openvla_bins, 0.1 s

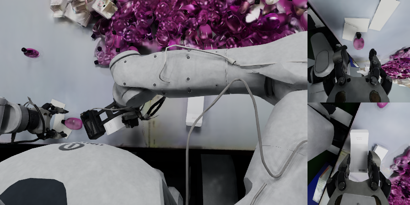R -83 42 792, -18 39 91, -44 -85 28, 51. L -290 64 876, 47 13 87, 14 -99 8, 61. Camera 854, -21 -11 -97

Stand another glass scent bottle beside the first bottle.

140 126 127 125 125 121 101 132 129 136 128 128 127 127
